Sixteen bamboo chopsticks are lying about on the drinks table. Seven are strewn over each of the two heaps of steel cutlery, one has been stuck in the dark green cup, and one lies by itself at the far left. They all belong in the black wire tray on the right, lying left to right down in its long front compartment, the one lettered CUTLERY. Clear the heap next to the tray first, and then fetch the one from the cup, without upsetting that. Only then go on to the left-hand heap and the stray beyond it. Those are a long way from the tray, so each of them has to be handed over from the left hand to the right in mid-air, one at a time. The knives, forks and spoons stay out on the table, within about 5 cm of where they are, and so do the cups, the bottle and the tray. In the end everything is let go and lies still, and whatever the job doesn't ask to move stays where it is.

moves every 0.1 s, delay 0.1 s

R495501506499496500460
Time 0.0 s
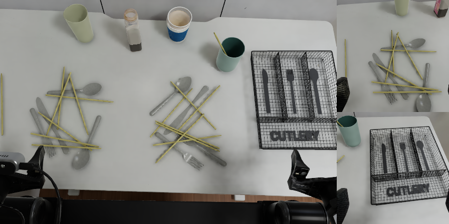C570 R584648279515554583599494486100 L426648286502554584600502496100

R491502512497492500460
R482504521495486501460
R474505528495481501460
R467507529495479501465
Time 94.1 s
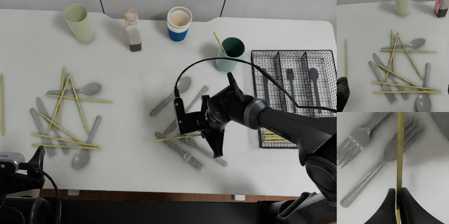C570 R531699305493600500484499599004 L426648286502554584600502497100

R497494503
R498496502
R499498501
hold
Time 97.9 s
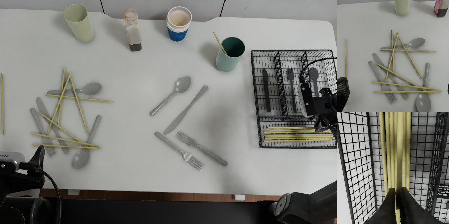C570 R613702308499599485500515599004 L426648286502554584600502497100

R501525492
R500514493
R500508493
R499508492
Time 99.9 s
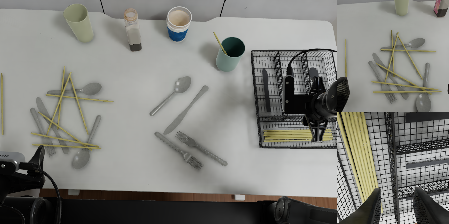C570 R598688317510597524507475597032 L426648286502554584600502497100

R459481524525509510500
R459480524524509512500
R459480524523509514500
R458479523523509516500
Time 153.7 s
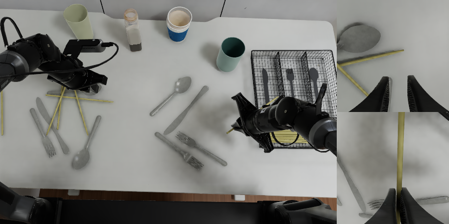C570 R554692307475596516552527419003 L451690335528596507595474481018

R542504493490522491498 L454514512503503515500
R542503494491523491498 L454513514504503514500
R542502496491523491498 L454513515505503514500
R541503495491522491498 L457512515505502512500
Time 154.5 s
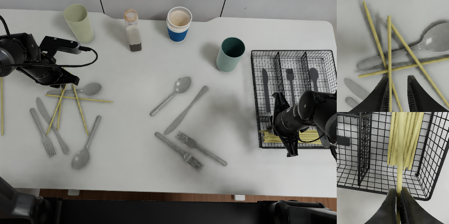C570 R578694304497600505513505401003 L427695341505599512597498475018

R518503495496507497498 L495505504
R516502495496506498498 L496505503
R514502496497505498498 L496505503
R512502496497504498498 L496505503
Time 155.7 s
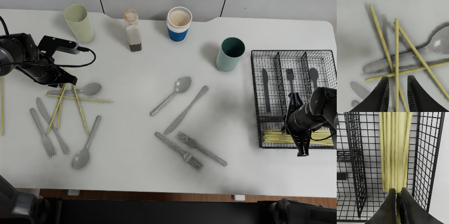C570 R587695303501600500501500400003 L425696343504599513597500474018

R502501496
R502501496
R501501496
R500501497
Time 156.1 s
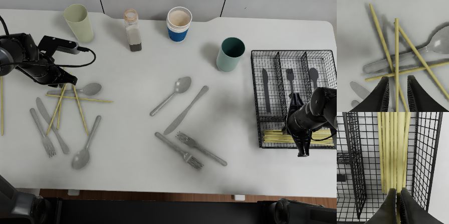C570 R587695303502600499501499400003 L425696343504599513597500474018

R500501498
R500501498
hold
hold
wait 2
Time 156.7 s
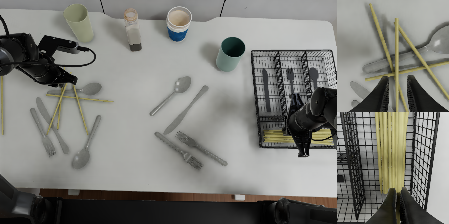C570 R587695303502600499500499400003 L425696343504599513597500474018

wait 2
R500508500 L500515501
R500516500 L500530502500500501500
R500526502 L500541501
R500532505 L500544499
R501532505 L501529499
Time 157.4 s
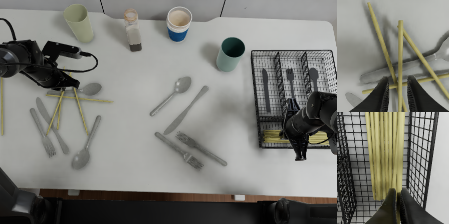C570 R587701301501600496501496400003 L424706343503599513597501475018

R501530505 L501514499
R501519505 L502503499
R501509505 L502501499
R500503504 L502501498
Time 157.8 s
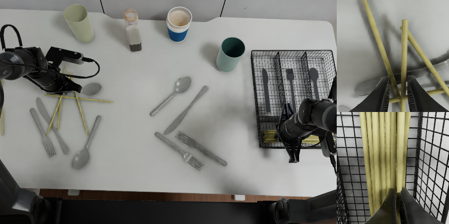C570 R587709301502600497501497400003 L424711343502599513597501474018

R500502503 L502501498
R500502503 L502501498
R500502503 L502500499
R500501503501500500514 L502500500500500499483
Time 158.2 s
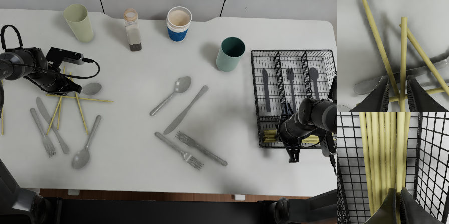C570 R587709301502600497501497400003 L424711343502599513597501474018

R500501503501500500512 L502500500501500499483
R500501502501500500507
hold
hold
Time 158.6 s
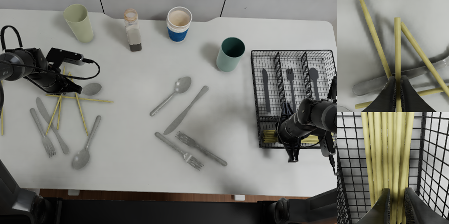C570 R587710302502600498500498400014 L424711343503599513596501474004

hold
R500484499 L500493500
R500469500 L500487500
R500469500 L500487501
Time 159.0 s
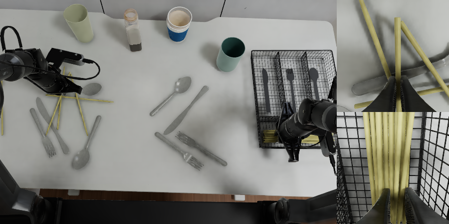C570 R587708302502600498500498400014 L424711343503599514596501474004

R489463502502495503500 L503476499
R477457504504490505500 L505466498498500499497
R468462505506485507515 L517463496497499495497
R463472505507482508514 L528466494497498492497
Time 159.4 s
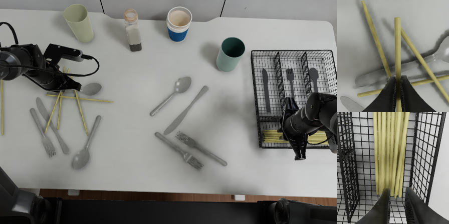C570 R584697302500600500507500400018 L426704343504599514596500474004

R471483504506485507507 L527476493497498492497
R470486504507485507500 L532482492496497490498
R467488503507484508500 L536485492496496489498
R471490501506486507500 L532486493497497490497
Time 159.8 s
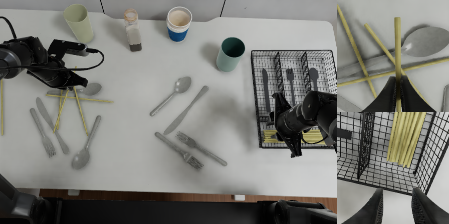C570 R575692304493600506524508403028 L435698340513599511597490476004

R469491502507485507500 L534487493497497490497
R467491502508483508500 L537489491497497489497
R470491503507485507500 L533491491496497490498
R469491504508485507500 L535492489496497489497
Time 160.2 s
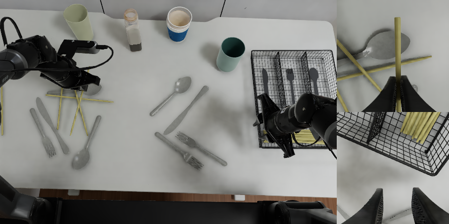C570 R566690303484598509539515409028 L447695338524597509596479480004

R467491504509483508500 L538492488495497488497
R471491504508486507500 L533492489496498490498
R469491504508485507500 L535492488496498489497
R466490505509483508500 L538491488496497488498
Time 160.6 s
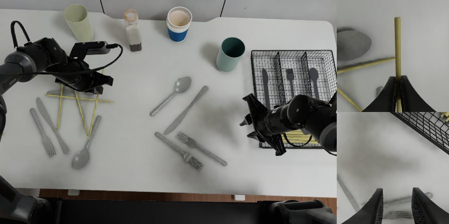C570 R557689304476596512553524418028 L458694335534594507593467485004

R471491504508485507500 L534492489496498490497
R469491504508485508500 L536491490497498489497
R467492504508484508500 L539491490497498488497
R471493504507486507500 L533492492497499490497
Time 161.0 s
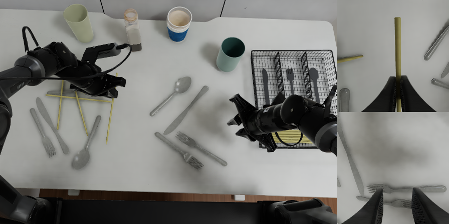C570 R548687305466593515564534431028 L470693331544590504589456490004

R469493504507485507500 L535492492498499490498
R466492505508483508500 L538493491497498489498
R470491506508485507500 L533494492498499490498
R468490507509485508500 L534495492497498489497
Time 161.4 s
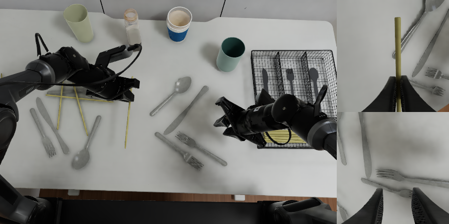C570 R539686305458590513572542445028 L482691328555584503584446494004

R466489507509484508500 L537496492497498488497
R470490507508486507500 L532497492497499490497
R467490507508485508500 L535497491497499491498
R464490507509482509500 L538497491497499492498
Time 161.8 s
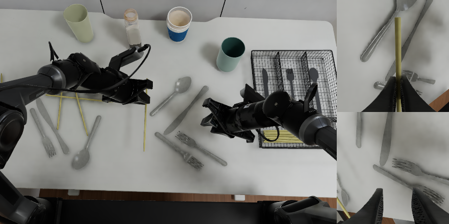C570 R531685306449585512577551461028 L493689325563577503577437499004

R469490506507485507500 L531498492498500494498
R468489505508485508500 L518498496499500497498
R466489503507484508500 L507498500
R469490502507485508500 L503499502
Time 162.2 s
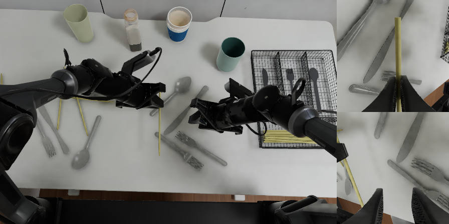C570 R522684308443581510578558478028 L501689322567574502574433501004

R471489502505488507500 L502499501
R475490502504491506500 L502498501
R476490501503492505500 L502498501
R479491501503493505500 L502498500
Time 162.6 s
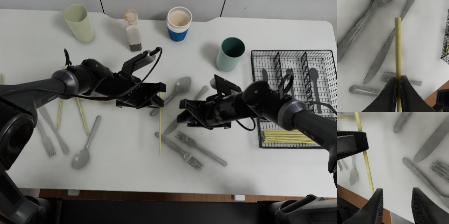C570 R515683309438578506578562490028 L501689323567574503574433501004

R482491501502494504500 L502499499
R483491501502495504500
R484491501502496504500
R484492500502495504500
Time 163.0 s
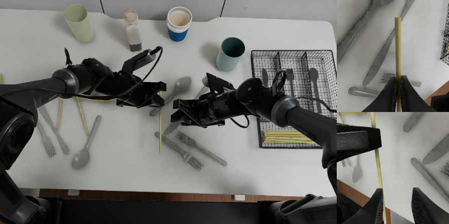C570 R511682309436577505577564495028 L502689323567574503574433501004

R484492501502495504500
R487492501502497504500
R490492500501498503500
R492493500501498503500
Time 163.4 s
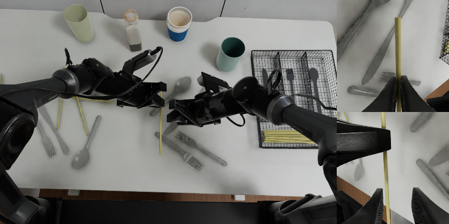C570 R508682309435576504576565498028 L502689323568574502574432501004

R493493500501499503500
R493493501501499503500
R493493501
R494494500
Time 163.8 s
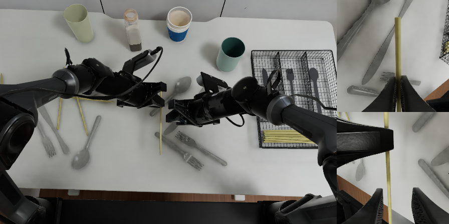C570 R508682309434575504575566499028 L502689323568574502574432501004

R496496500
R498497500
hold
hold
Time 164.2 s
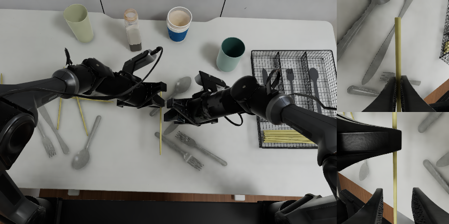C570 R507681310433574504574567500028 L502689323568574502574432501004

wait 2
R493507500
R486514500500499500500
R480520501
R479523503
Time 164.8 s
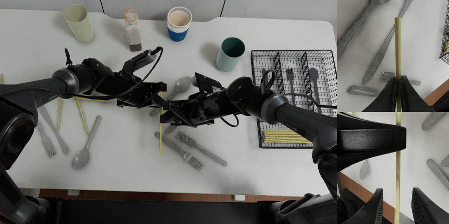C570 R503683309433574502574567500028 L502689323568574502574432501004

R486516504
R494509504
R500504504
R501503504
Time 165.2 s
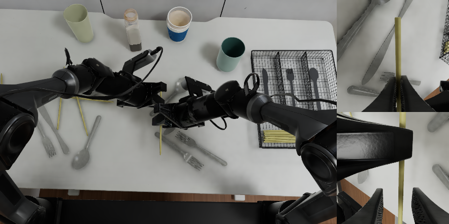C570 R499687309433574502574567500028 L502689323568574502574432501004

R501503503
R501502503
R501502502501500499472
R501501501500500499472
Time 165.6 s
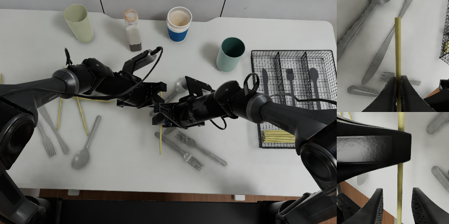C570 R499687309433574503574567501021 L502689323568574502574432501004

R501501501500500500487
hold
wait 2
L499500500500500500519
L499499500500500500519
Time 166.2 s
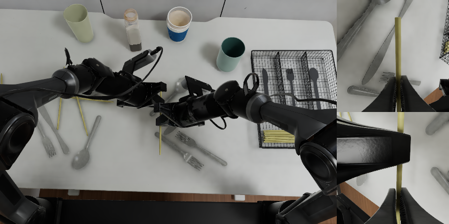C570 R499688310433574503574567501003 L502689323568574502574432501006

R513501499 L494494500500500500513
R525501500500499500498 L489489500
R537502498502494498498 L481487501500500501500
R543501496504488496498 L473487502501499503500
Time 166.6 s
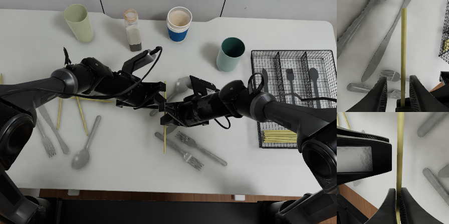C570 R504689311433574503575567501003 L501687322568574501574432501022

R538500494504486495498 L474491501501499503500
R539501493505483494498 L472497501500497507500
R542501492506481494498 L470501501500496510500
R533500494505484495498 L475502500500496509500
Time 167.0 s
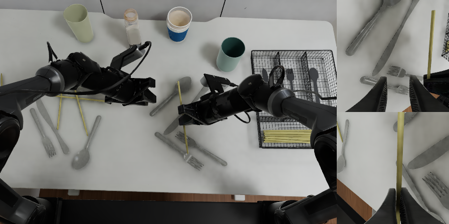C570 R516690310437578497577562514003 L494685324565576502576435502022

R534499495505483495498 L473504502500495510495
R537499496506482494498 L470506504501494511495
R531498497506485495498 L474505505501494509500
R534498497506484495498 L472506506502494510500
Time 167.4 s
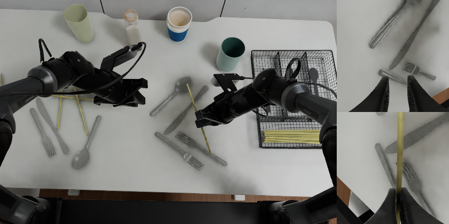C570 R528691309443582490576557532003 L486686323557582502582443507018

R538498498506482494498 L469506507502494511500
R532498498505485495498 L474505507502495510500
R534499498506483494498 L472505507502494510500
R538499497507482494498 L470506507502493511500
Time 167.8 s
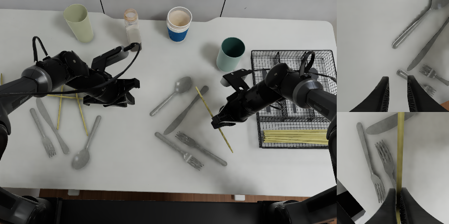C570 R538691309450586486572550547003 L479688324548587504587452511018

R532498498506485495498 L474504507503494509500
R535499498506484495498 L472505507502494510500
R539499498506482494498 L469506507502494511500
R532499498505485495498 L474504506502495510500
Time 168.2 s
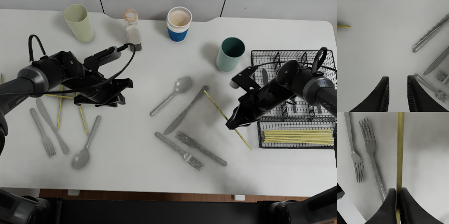C570 R549692309457589483565543562003 L471690325539592505591461515018

R535499497505484494498 L473504507503494510500
R539499497506483493498 L470505508503494511500
R532498498505486494498 L474504508503494509500
R535499498506484494498 L473504507503494510500
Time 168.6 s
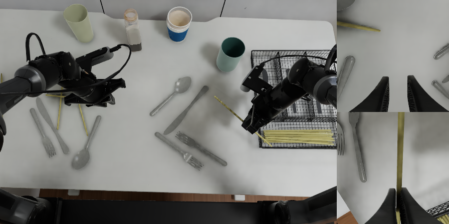C570 R560693309466592482555535575003 L463692326528596506594471520018

R539499498506482493498 L470505507503494511500
R533499498505486494498 L475504506503495509500
R536499498505485494498 L472505507502495510500
R540499499506483493498 L471506507502494511500
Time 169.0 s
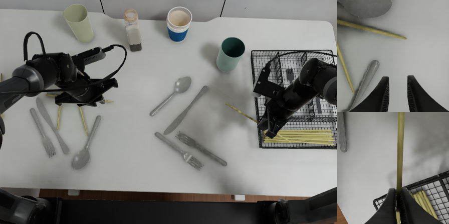C570 R571694308474595482543528586003 L456694327518598508595480524018

R533498500506486494498 L475505507502495509500
R536499500507484493498 L473507507502495510500
R540500501508483493498 L471508507502494510500
R533500501506486494498 L475507506502495509500
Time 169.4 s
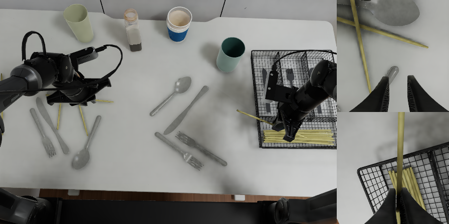C570 R581694308482597484529521593003 L449695328508599509595490529018

R536500500506485493498 L473508507502496508500
R536500499506485493498 L472509506501497507500
R533500499506486494498 L474509505501497506500
R529500498504489495498 L483506504501498504500
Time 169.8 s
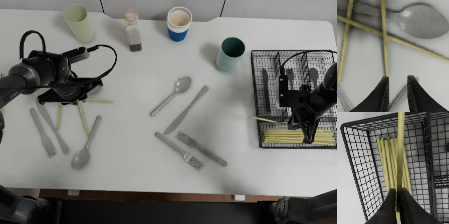C570 R592695309490599488514513598003 L441697329499600509594498533018

R525500497503492496498 L490504504502499502500
R522500496502493496498 L494503503
R519500497502495497498 L496502503
R516500497501496497498 L496502502
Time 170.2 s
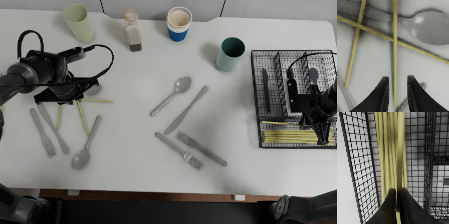C570 R600695309495599491505509599003 L438698330497600509594500535018

R513500498501497498498 L496502502
R512500498501497498498 L496502502
R512500499501497498498 L498501501
R513500499501497498498
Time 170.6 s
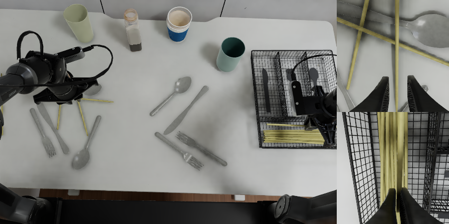C570 R603695308496600492502508600003 L438698330497599510594500535018

R511500499501498498498
R508501499
R505501499
R504501499
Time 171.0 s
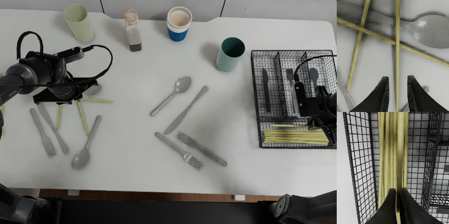C570 R605695308497600493500507600003 L437698330496599510594500535018

R504500498
R504500498
R503500499
hold
hold
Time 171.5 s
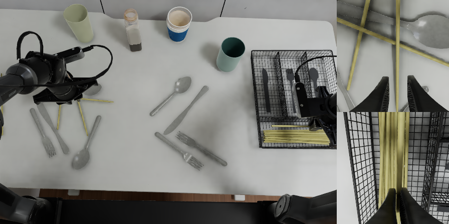C570 R606695308498600493499507600003 L437698330496599510594500535018

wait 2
R500508499 L500515500
R500516498 L501530501500501501500
R499514498 L501527501
R498521495 L500528501
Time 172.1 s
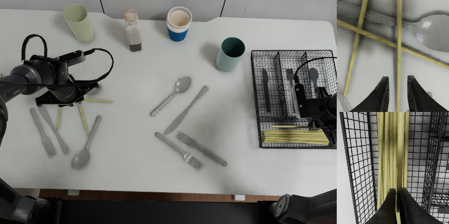C570 R607698308498600494499506600003 L437704330496599510594501535018

R498528494 L501531502
R498532493 L502523501
R499530493 L502512501
R499519495 L502503501
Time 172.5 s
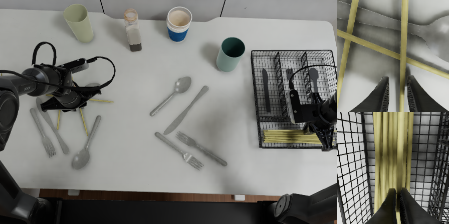C570 R607706308498600493499507600003 L436713330495599510594501535018

R498509495 L502500501
R498503496
R498502496
R498502495
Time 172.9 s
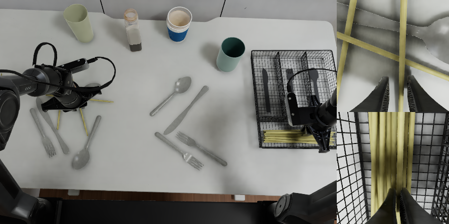C570 R607709308498600494499506600003 L437713330495599510594501535018

R498502495
R498502496499501500514 L500500500500501500483
R498501497499500500512 L500500500500501500483
R498501498499500500508
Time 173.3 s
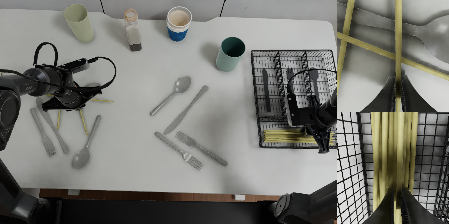C570 R607709307498600493499507600010 L437713330495599510594501534004

R498501499
R498501499
hold
R498486501 L500495500
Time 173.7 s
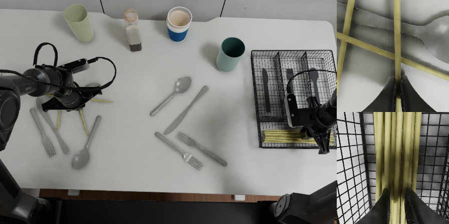C570 R607709306498600493499507600014 L437713330495599510594501534004

R498471502 L500489500
R499473502 L500490500
R488464505500503501500 L500480501
R475456506499506502500 L500471501
